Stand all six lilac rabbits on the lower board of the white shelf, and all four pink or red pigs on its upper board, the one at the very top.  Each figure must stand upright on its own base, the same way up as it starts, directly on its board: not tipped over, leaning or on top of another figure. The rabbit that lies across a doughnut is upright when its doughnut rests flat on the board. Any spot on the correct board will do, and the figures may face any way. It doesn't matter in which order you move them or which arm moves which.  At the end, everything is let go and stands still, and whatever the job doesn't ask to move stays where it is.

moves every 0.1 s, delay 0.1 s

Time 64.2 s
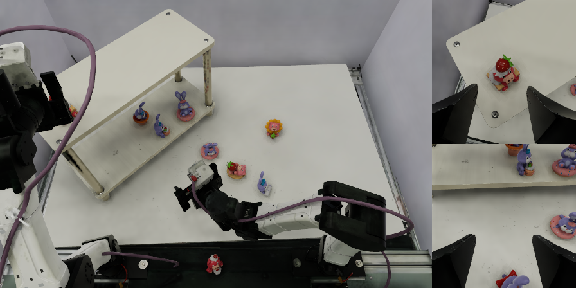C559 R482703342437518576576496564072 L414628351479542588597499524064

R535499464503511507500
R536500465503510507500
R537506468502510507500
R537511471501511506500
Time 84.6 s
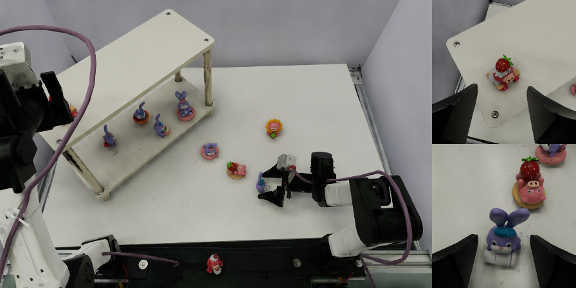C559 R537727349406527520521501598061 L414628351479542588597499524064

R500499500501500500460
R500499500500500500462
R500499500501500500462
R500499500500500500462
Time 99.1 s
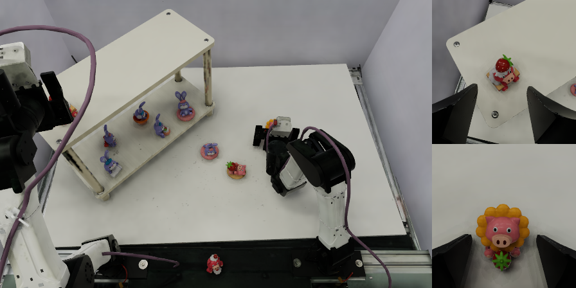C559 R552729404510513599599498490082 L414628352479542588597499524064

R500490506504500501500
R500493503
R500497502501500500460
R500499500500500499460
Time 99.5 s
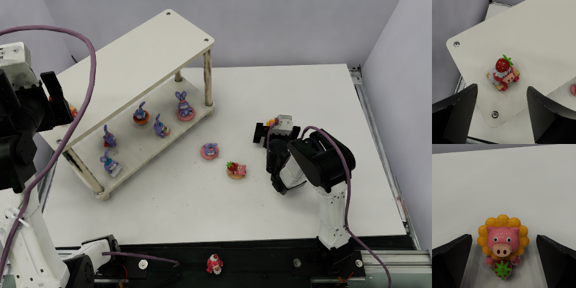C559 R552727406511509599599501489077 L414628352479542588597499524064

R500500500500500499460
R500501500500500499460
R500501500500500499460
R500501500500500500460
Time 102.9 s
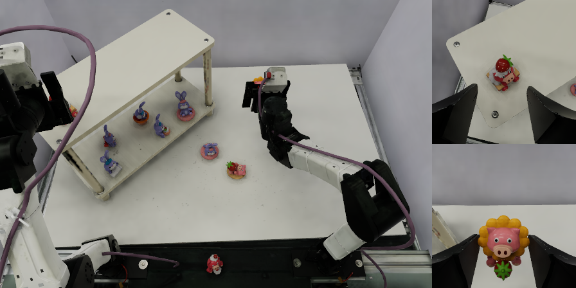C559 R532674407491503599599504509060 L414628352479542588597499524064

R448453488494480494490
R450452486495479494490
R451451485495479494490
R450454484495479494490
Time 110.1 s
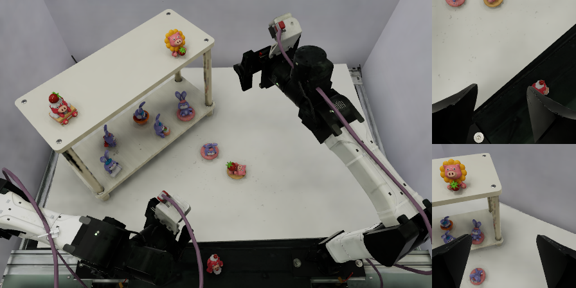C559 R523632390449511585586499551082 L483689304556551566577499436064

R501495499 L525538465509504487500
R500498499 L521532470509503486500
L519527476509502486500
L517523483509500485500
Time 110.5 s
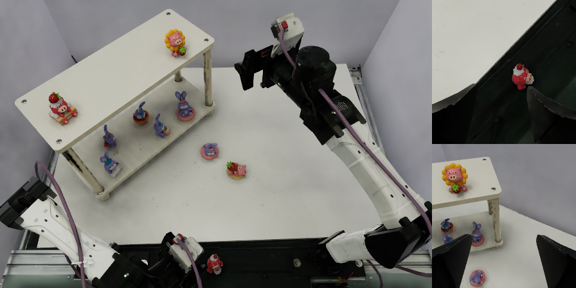C559 R523630389449509585586499551082 L490705291564545563569503428064

L516520487509499485500
R500502501 L514519494510498486500
L513516500510496487500
R500502500 L509505504508496488500
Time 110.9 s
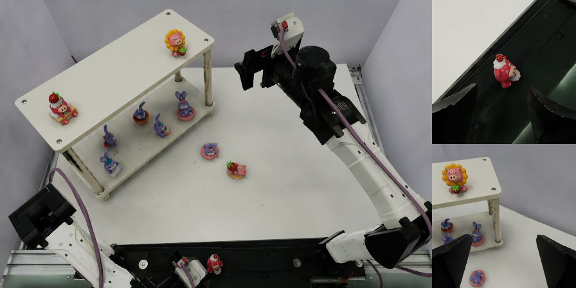C559 R523630389449509585586499551082 L495715285568537563567503426064

L506496505506496490500
R500502500 L502490506505497492500
L499490508506498494500
L498492508506498496500
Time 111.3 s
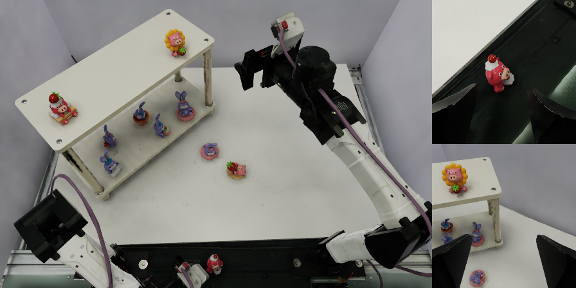C559 R523630389449509585586499551082 L497717284569532564568499427064

L497493509507498496500
L496493508506498497500
L497495507505499498500
L498496505503499499500
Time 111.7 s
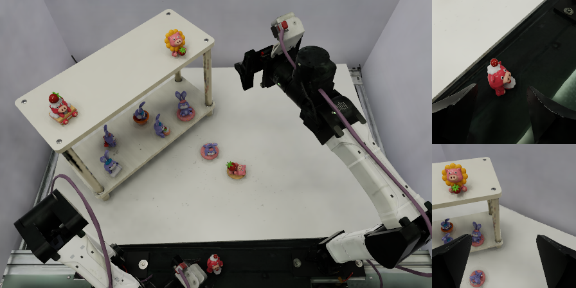C559 R523630389449509585586499551082 L497716285570527566569499428064

L498498504
hold
hold
hold
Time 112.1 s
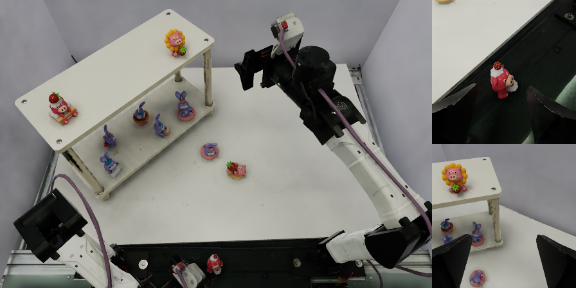C559 R523631389449509585586499551082 L497715286570525567570500428064

hold
L507508507500497501500
L514516513500494501500
L521524518500494501500
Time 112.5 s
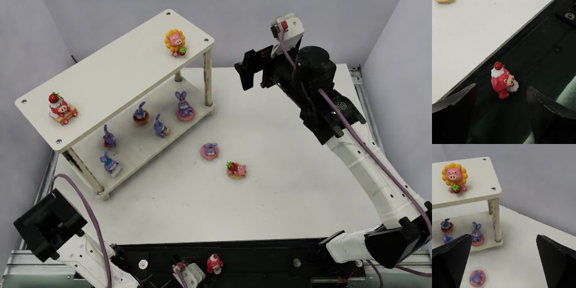C559 R523631389449509585586499551082 L497715287569525568570500429064

L525530520499495501500
L526526514
L529521507495502497500
L527515500494505496500
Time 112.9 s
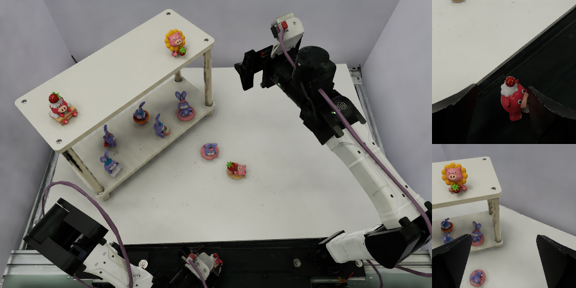C559 R523631389449509585586499551082 L500724296561524576577506437064

L525512497494506496500
L520507494494506497500
L516503492495506497500
L512503491495505498500
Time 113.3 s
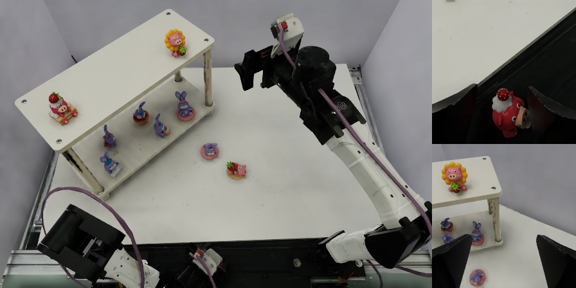C559 R523631389449509585586499551082 L505726298561523575577504436064

L509504492496505499500
L507506493496504500500
L507506493496504500500
L505506495496504501500
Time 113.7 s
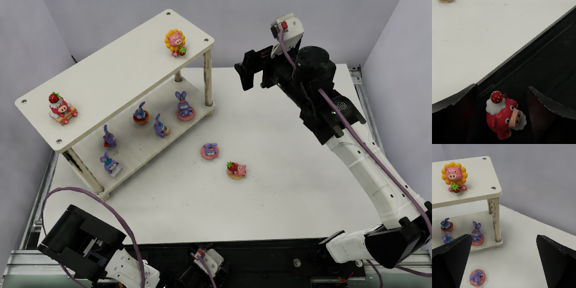C559 R523631389449509585586499551082 L506726297563524574576502435064

L504504496497503500500
L502502498498501500460
L501500499500500500460
L500500500500500500460
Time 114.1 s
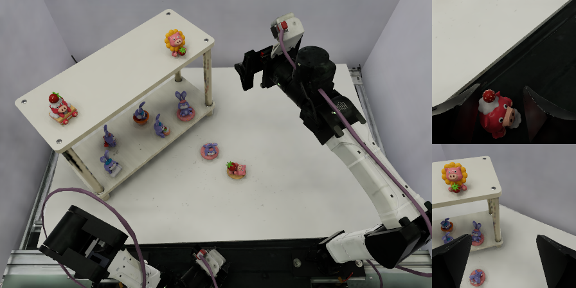C559 R523631389449509585586499551082 L507727296565526571574500433042

L499500500500500500472
L499500500500500500472
L499500500500500500472
L499490500
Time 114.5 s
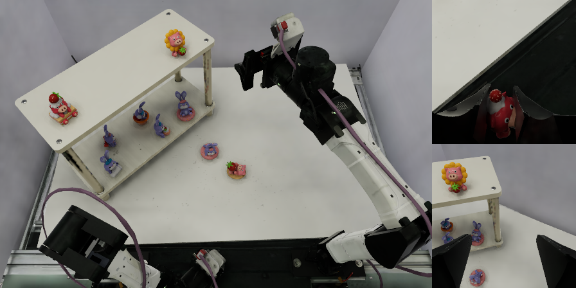C559 R523631389449509585586499551082 L507727296565526571574500433028

L499480500
L498461499
L500445498
L501438498
L498442500
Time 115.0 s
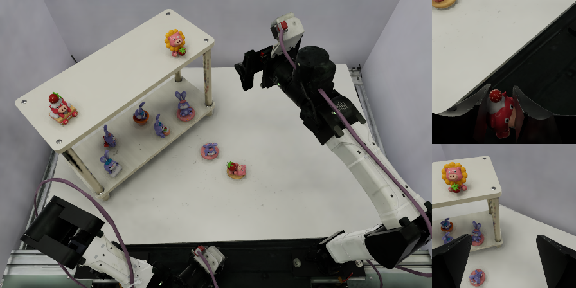C559 R523631389449509585586499551082 L508714296566525571574496433028

L494466502503499505490
L493485503503499506490
L494497503503499505490
L496497502502499502490
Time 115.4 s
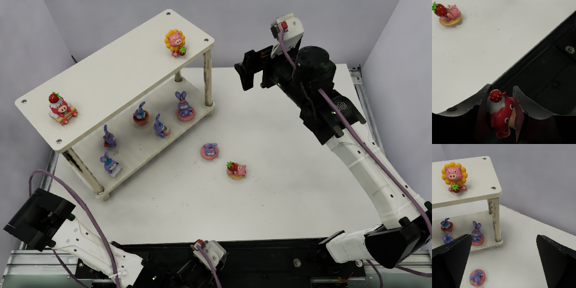C559 R523631389449509585586499551082 L507706296565526571574500433028

L499494500
L500494499
L501493499
L502492499
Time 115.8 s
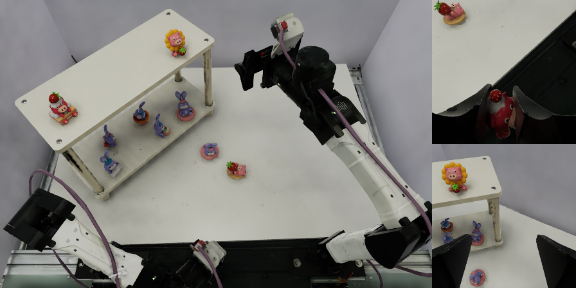C559 R523631389449509585586499551082 L506707297564527572574503433028

L502493499
L501494500
L500496501
L500497502
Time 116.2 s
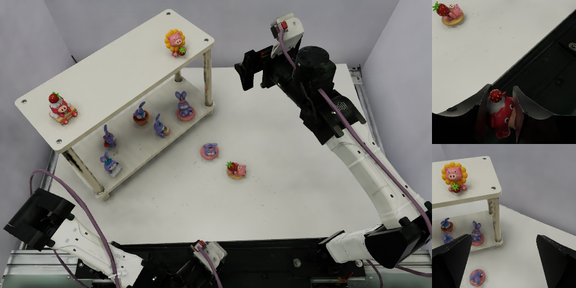C559 R523631389449509585586499551082 L507706296565527571574501432028

L500498502
hold
hold
hold
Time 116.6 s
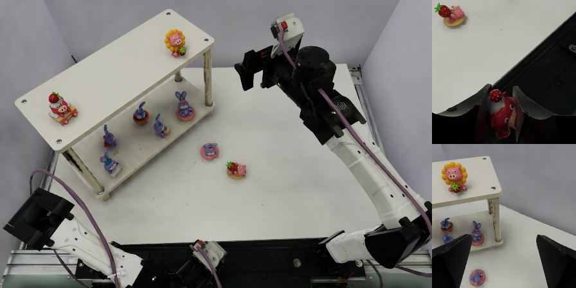C559 R523631389449509585586499551082 L507705296564526572574501433028

hold
L498489512500497500490
L496478525499495500490
L492463540499492501490
L489456550500491503490
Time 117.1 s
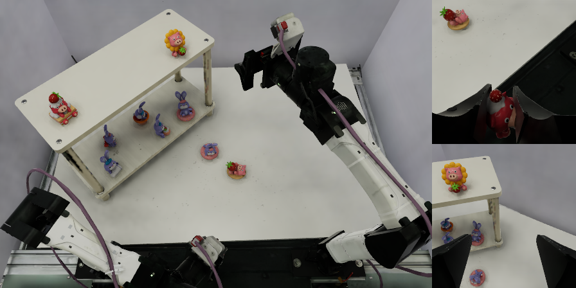C559 R523631389449509585586499551082 L506701301562524575577498437028

L486457550500493506490
L484462548500495510490
L482466546500497511490
L481467545499498511490
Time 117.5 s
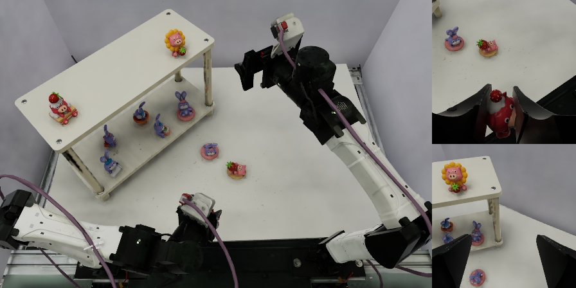C559 R523631389449509585586499551082 L501683319550522584587493451028

L479467543499499511490
L479466542499500510490
L479465541498500510490
L479466540498501509490
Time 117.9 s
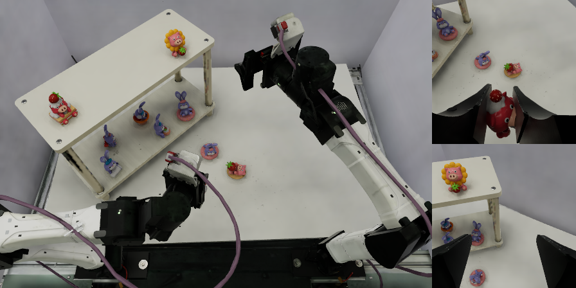C559 R523631389449509585586499551082 L492667336538522590592495462028

L479466539498501508490
L480468539497502508490
L481471540497503508490
L481471541497503508490
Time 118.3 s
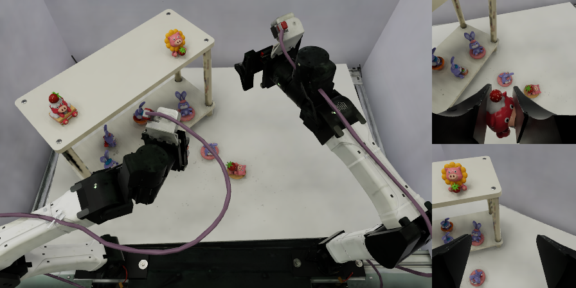C559 R523631389449509585586499551082 L480652351527521594596496473028

L481472541497504507490
L481471541497504506490
L481472542498505505490
L480473544498505505490
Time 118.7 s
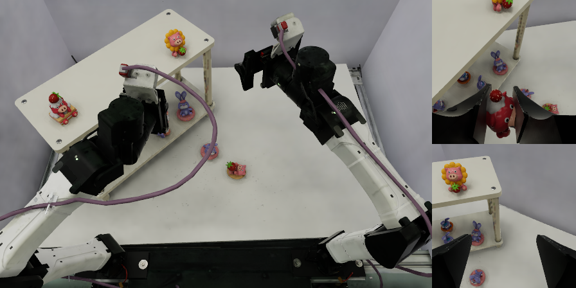C559 R523631389449509585586499551082 L468639366517522596599498483028

L479476546498506505490
L479477549499506505490
L480482552499507505490
L480485554500508505490
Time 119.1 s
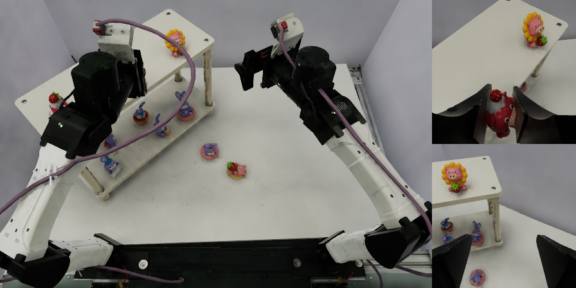C559 R523631389449509585586499551082 L454628382508521597600501491028

L486492555500509505490
L491497555500510505490
L503506555500511504490
L510512556500512503490
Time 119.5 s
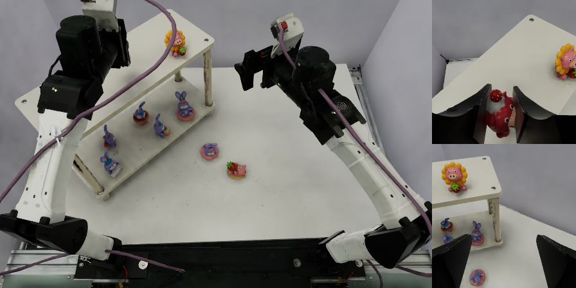C559 R523631389449509585586499551082 L444625401505522597600506494028

L517518556501511502490
L519517556503510501490
L519515547504508500490
L516512538506508499490
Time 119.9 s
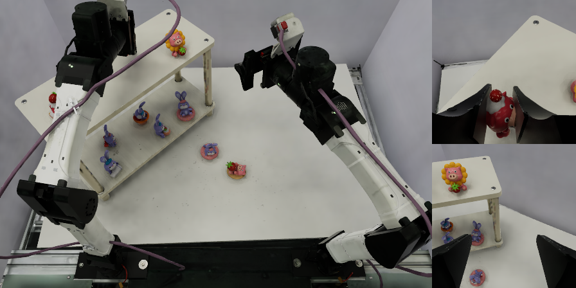C559 R523631389449509585586499551082 L446633414507527596599507490028

L514506526506507499490
L513503518507507499490
L511507514505507499490
L511513512503507500490
